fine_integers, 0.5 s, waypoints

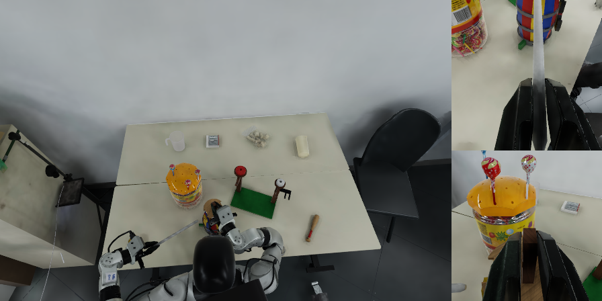R 273 11 239, 88 45 -14, 45 -89 -3, 10. L 154 239 161, 43 -78 -46, -87 -49 1, 10. Camera -106 -13 1159, 57 -3 -82, -5 -100 0
27329,1081,23870,-20981,-4733,-18110,981,15441,23947,16052,19886,-11606,12073,953

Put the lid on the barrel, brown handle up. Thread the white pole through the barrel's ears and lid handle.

27347,2031,22910,-20987,-5266,-18041,0,15387,23925,16111,19884,-11590,12061,0
